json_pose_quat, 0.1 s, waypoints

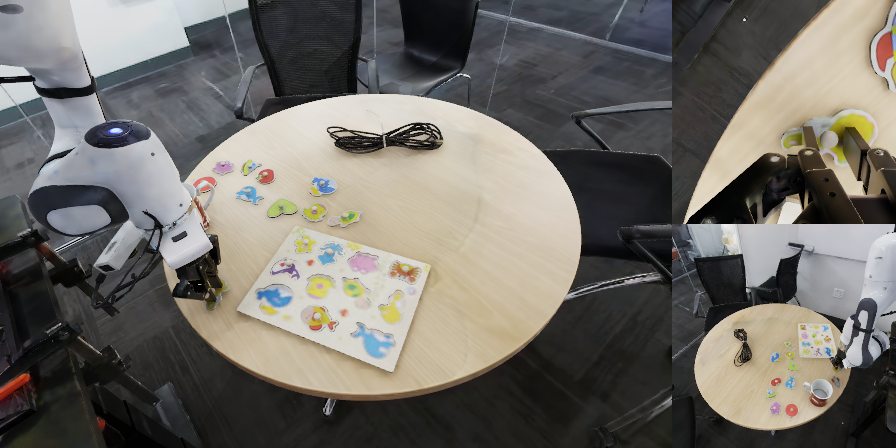R 376 -11 16, -1 0 -100, 76 64 -1, 27. Camera 341 -493 589, 39 56 -73, 75 -65 -9
{"arm": {"position": [0.376, -0.011, 0.016], "rotation": [0.003, -0.422, -0.907, 0.003], "gripper": 0.027}}

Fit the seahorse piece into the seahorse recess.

{"arm": {"position": [0.376, -0.011, 0.018], "rotation": [0.002, -0.422, -0.907, 0.002], "gripper": 0.000}}
